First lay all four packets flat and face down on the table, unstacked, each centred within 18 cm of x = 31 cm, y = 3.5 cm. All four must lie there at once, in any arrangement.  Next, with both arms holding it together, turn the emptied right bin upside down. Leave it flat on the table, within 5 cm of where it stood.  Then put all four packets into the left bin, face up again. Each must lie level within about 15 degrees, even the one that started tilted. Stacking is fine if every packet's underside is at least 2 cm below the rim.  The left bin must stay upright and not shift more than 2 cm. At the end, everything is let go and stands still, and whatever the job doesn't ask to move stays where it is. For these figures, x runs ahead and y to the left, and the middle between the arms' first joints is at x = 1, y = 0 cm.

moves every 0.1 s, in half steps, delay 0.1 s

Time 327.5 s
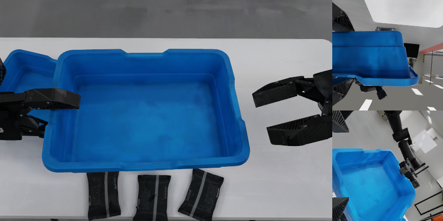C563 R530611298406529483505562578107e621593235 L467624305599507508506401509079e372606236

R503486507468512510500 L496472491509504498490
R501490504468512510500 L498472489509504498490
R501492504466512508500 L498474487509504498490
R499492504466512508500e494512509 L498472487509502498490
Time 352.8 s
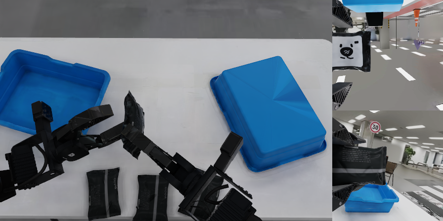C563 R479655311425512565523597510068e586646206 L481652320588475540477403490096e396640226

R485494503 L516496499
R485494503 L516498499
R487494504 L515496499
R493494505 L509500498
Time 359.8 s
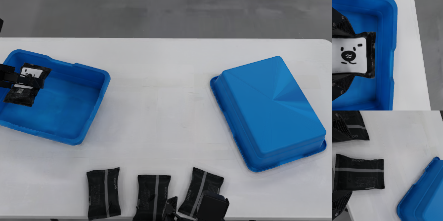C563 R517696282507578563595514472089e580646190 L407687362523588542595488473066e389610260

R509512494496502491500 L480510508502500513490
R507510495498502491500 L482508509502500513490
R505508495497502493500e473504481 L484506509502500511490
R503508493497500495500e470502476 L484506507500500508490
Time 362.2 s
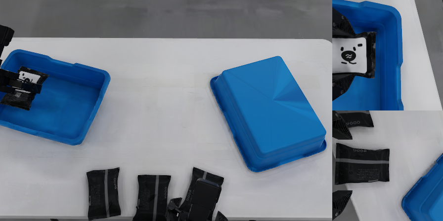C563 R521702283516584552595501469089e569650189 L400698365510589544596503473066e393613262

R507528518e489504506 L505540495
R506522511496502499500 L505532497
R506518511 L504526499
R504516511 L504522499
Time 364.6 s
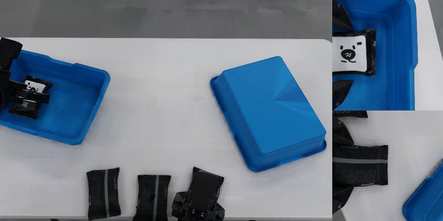C563 R523711288517584551595500468075e568651193 L400710364510590543596502472092e397617264

R500500500500500500460
hold
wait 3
R495472495504498513490 L502468490500498492500
R490446490508498524490 L503436482497498483500
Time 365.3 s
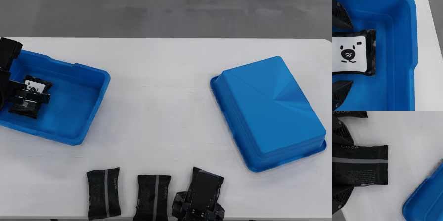C563 R522709288513585551595504469075e569650192 L402708363513590543596499472092e395615263

R485440501511498529490 L506426481496498479500
R476448510512498533490 L523432478497500475500
R476454518512498533490 L539444475495500471500
R476462518510498531490 L544458470495498471500
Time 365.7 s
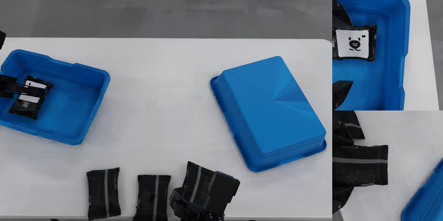C563 R516699289492581558592528472075e575648187 L407695359529587540594481473092e389612259

R485474515508500520490 L535474478496498479500
R485474513508498520490 L533478476496500479500
R477466516509498526490 L548470471495498473500
R485472515508500520490 L535478474494498478500
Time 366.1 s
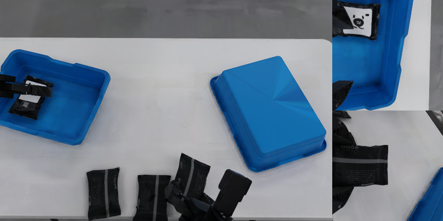C563 R511693292478575563585546476075e578646185 L417689353545581537589462475092e386612256

R481472515508498522490 L537478477494500478500
R476466518509498526490 L548470473495498473500
R487472516506500520490 L537476477496498477500
R483472515506498522490 L535480474494500478500
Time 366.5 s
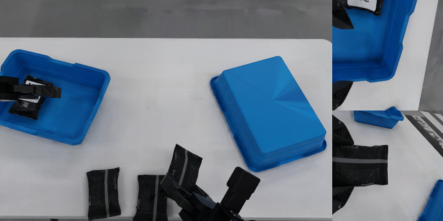C563 R507687295465567566577560480075e579645184 L426684349558574535581447477092e385613253

R476464520509496526490 L549472469493500472500
R485474515508498520490 L537476475496498477500
R485474515506500522490 L535478474496498479500
R476470518507498528490 L546472472495498473500
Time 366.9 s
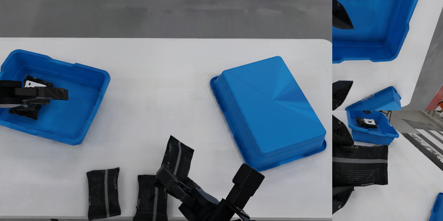C563 R502681298453556568566574485075e579645183 L436678344571563533570432479092e384615250

R482474517506498522490 L539478475494500478500
R484474517506498522490 L537480475494500478500
R475464522509498526490 L552470473495500473500
R482472519506500520490 L543480476494500477500
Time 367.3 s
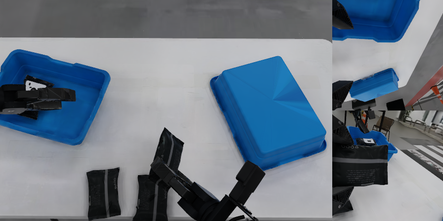C563 R497675301442543569552585491075e579645184 L446672338581550531556419483092e384618247

R480470519506500522490 L544480474494498477500
R475464522507498528490 L552470471495498471500
R482472519506498523490 L542482473496500479500
R482472519506498522490 L542480473494500478500
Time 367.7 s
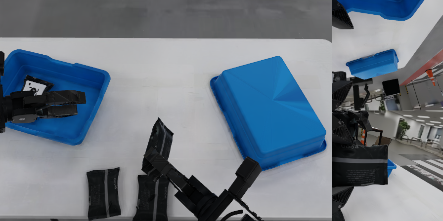C563 R492669304435530570537593495075e577646186 L455667333589536529541410486092e384622243

R475464522507496526490 L550468473493498472500
R480470519506498522490 L543480476494500477500
R480470519506498523490 L544482474496500477500
R474464519507496530490e499508528 L552468473495498471500
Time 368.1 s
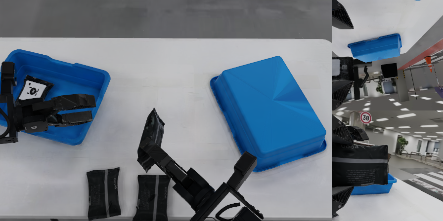C563 R488663308429515569520598500075e575648189 L464661329593520529524404489092e386626239

R477472516506496522490e505506529 L544478472494500477500
R477478514505496515490 L539484477496500481500
R475476514505498517490 L538478483497500481500e519528483
R477476514505498517490 L539482479497500483500e521528484
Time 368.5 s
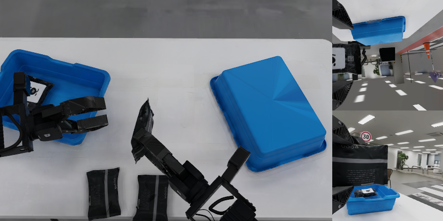C563 R483657311427502568506600504075e574650193 L474657324596506529508401493092e389631236

R482482509504498513490e500504520 L527486485496500487500
R482488507500498508490e504502521 L522494490497500493500
R479494504 L520496494
R481494503 L520498494500500498500
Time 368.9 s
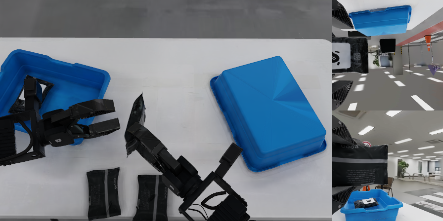C563 R479655312426497567499600504075e573651196 L479655322596501529503400494092e391634234

R483494503502500502490 L517498495
R485494503 L515498495498500498500
R485494503e507500518 L515498495
R487494506502500502490e511500518 L515500495
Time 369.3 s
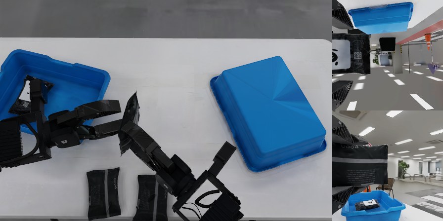C563 R477654313426495567498600505075e572651198 L482654321596500529501400495092e392635233

R487496502 L511500494500500498500
R494496501 L507500495
R498496500 L503502496
hold
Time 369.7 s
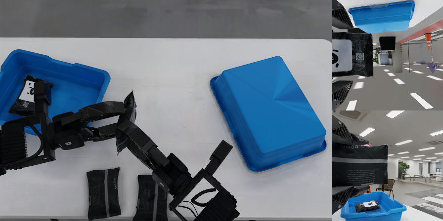C563 R475654313426495567498600505075e572651200 L483654321596499529501400494092e393636232

hold
hold
L500500500500500500460
L500498500500500500460
L500498500500500500460
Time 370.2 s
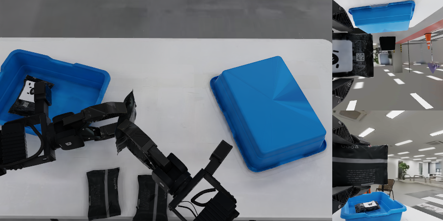C563 R475654314426495567497600505075e572651200 L483654321596499530501400494075e393636232

L500500500500500500460
L500500500500500500460
L500500500500500500460
hold
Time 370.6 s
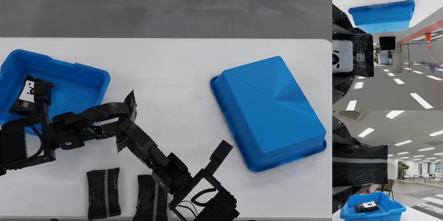C563 R475654314426495567497600505075e572651200 L483654321596499530501400494075e393636232

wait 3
R498500500500500500516
R498500500500500500516
R498500500500500500514
R504502503500502500506
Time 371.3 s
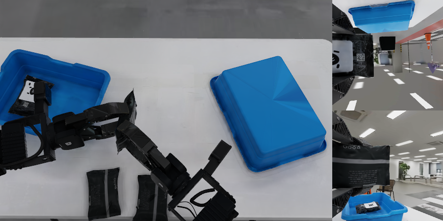C563 R475654313425494566497600505089e572651200 L483654321596499530501400494075e393636232

R504502503
R504502503
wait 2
R522506494499498494500 L472504507501500506490
R539510487498498489500 L446510516502502511490
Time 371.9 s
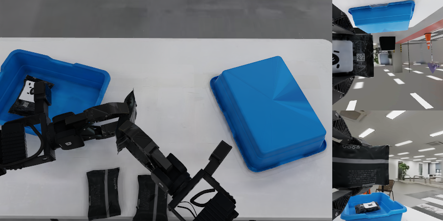C563 R476654313425495566498600505090e574651199 L482655320596500529502400495075e392635233

R525520484496496477500 L437518531506500523490
R496528479494492466500 L449524535508498534490
R484524477497490463500 L457526533509500538490
R482522478497490465500 L460526529509502538490
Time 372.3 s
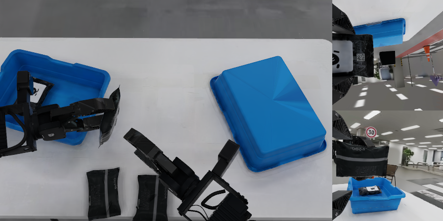C563 R478660309424515563520598501090e579649200 L471660327594519530523403490075e388630237

R482522478497490465500 L459522531509502538490
R482522478497490465500 L458524531507500538490
R482524478497490465500 L457524533507500536490
R482524478497490465500 L458526531509502536490
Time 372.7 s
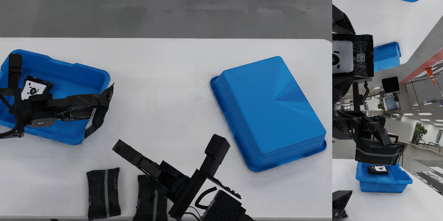C563 R475667304427538557545589499090e579649205 L463666333585542531548414485074e386625242

R480524476499490465500 L455526532509502538490
R478524475500490465500 L456524530507500538490
R477528473501492464500 L458522531507500536490
R477528473503492464500 L458524531509502536490
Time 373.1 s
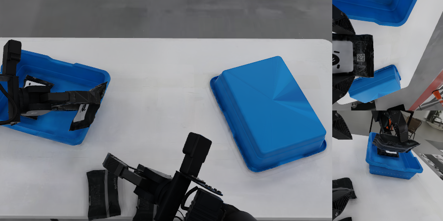C563 R472675300438558553568573501090e576651211 L454672339571562533570431481074e386621247

R473528468502492466500 L459524531509502538490
R477532469502494466500 L459524531507502538490
R476536467504494466500 L464522530507502536490
R476538467505492464500 L461522531507500536490
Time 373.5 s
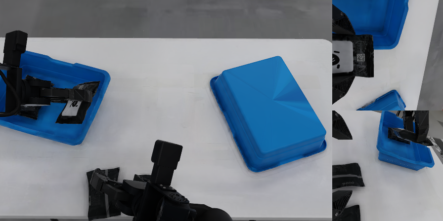C563 R469682294453571552585553505090e569653215 L445678345552577537586454477074e387618251

R475542463505492464500 L462524529507502536490
R474540465509494465500 L464524530507502536490
R475542463508494467500e462504517 L464522528508502534490
R476536465507496473500e468502518 L471520523507502528490
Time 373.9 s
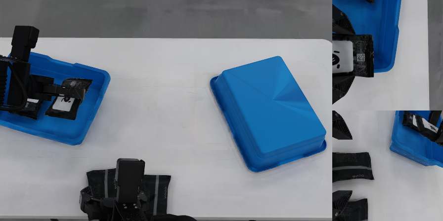C563 R465691287470578554595529510090e560654217 L437684351530586541594479474074e390617255

R484528475506496477500 L476516518504500523490
R489516484502496488500 L490508510502500513490
R492512490502498490500 L490506508502500509490
R496514491504498489500 L484508509502500513490
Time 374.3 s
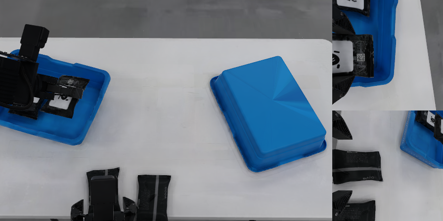C563 R463695283479580557598517512090e556654219 L433686354520588543596491474074e392617258

R490514486504498489500 L486508510502500513490
R494514489502498490500 L490506508502500509490e498488508
R492512488502498492500 L486506508502500509490e497488506
R498512491504500491500 L480506506502500511490
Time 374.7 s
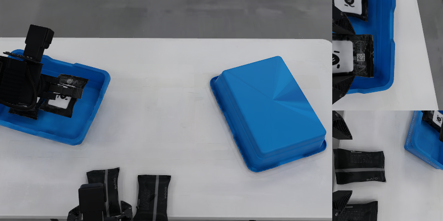C563 R462697281484580558599510514090e552654219 L431688356514589544596498473074e392617259

R496512491502498490500 L484506509502500511490
R496510491501498494500 L489506506500500508490
R496504497 L495502503
R498502498 L496500501
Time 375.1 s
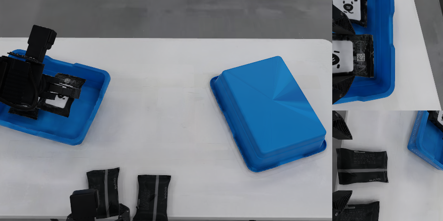C563 R461699280487579559599505515090e550654219 L429689357510589545596503473074e393616260

hold
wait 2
R500512510496502497500 L496530499
R500522520495502495500 L496558499498500498490
R502518523 L500556492
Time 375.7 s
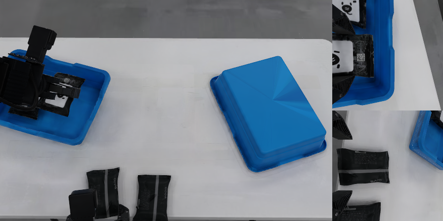C563 R461702281488581558599504514090e549654219 L429694357510589545596503473074e393617260

R501518518 L499546494
R499520516 L500542500
R501518518 L501544494498498498490
R501514516 L499536496
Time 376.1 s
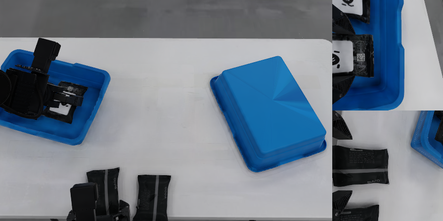C563 R460705284489581557599504514090e548654221 L429702357510589545596502473074e395619259

R500506510 L500520498
R500506510 L500516498
R499510514 L502516498
R501512515 L501518496
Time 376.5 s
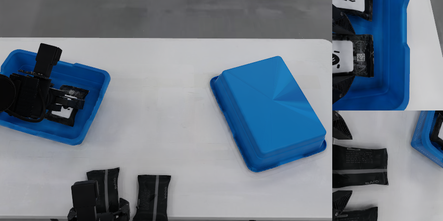C563 R460708285489581557599504514090e548654222 L428706357510589545597502474074e396621259

R501510515 L500518498
R500510512e500496520 L500518500
R500510512e502496523 L500518498
R502510511 L503514496
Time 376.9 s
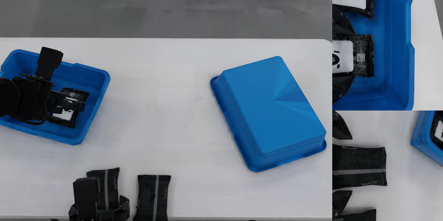C563 R460710288489581558599504514090e547653224 L428709357511589544597502474074e397621259

R503506505 L502508498
hold
hold
hold
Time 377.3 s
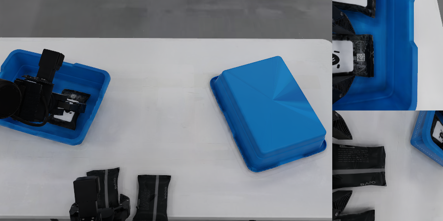C563 R460710288489581558599504514090e548653225 L429710357511589544597501474074e397622259

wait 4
R500500500500500500460 L500500498498500500519
R500500500500500500460 L500500498498500500519
R500500500500500500460 L500498500500500500517
R500500500498500500460 L500498500500500500508
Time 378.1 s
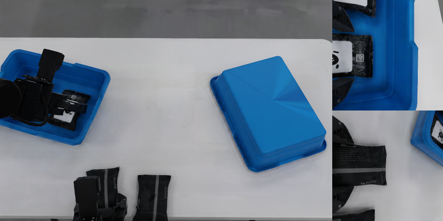C563 R460710288489581558599504514073e548653225 L429710357511589544597501474091e397622259

R500500500498500500460
R500500500500500500460
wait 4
R503472494500500512490 L499468494500500492500
R504442489499502524490 L499436485499500484500
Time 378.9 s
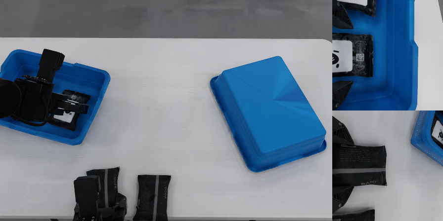C563 R460708287486581557599507514072e550653225 L430708355513589543596498473093e395621258

R511438504500504533490 L501426484498500477500
R515446515497502536490 L514436478497500473500
R526452525498502534490 L526448472498500469500
R525452531498504534490 L532456471498498467500
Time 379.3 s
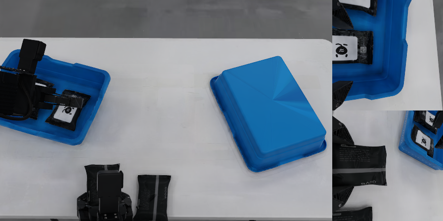C563 R462697289467576556594531513072e562653222 L433694351531586542594479474093e388617254

R523454529498504534490 L536462470497498465500
R523454529499504536490 L541462469497500463500
R525456527499504536490e561484489 L539464469497498463500
R525458527500504535490e555484488 L541466469495498464500
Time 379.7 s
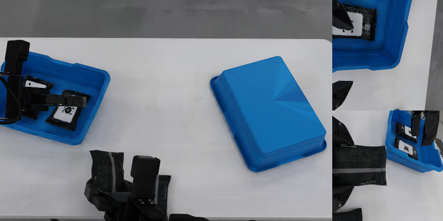C563 R465688294449566555582556510072e573651219 L442685345552575540585454475093e384617248

R525456527500504533490 L541466469495500464500
R524456525500504535490 L540462471497498463500
R523458527501504535490 L539464469497498463500
R526460525502504533490 L539466467497500465500
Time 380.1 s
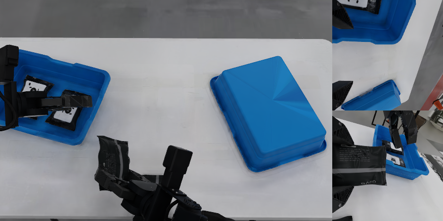C563 R469678299435550556565575509072e582648216 L451677339571559538569432477093e381618242

R524460525501504535490 L539466469497498465500e500522469
R524458525503504535490 L541464469495498462500e504524470
R526464525502504533490 L545464468495498460500
R526466523502504533490 L542464469497498463500
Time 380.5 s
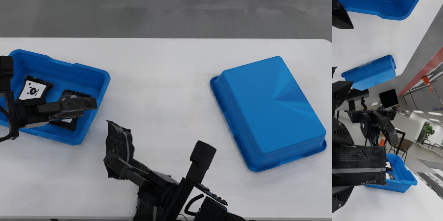C563 R472669304425531558544589510072e587646212 L460668333584539538549415480093e381622236

R526464525504506533490e503498476 L545466468495500462500
R524466523504506533490e496502477 L545466468495500462500
R522464523503506535490 L545464468495498462500
R522464523503506535490 L543464467495498462500
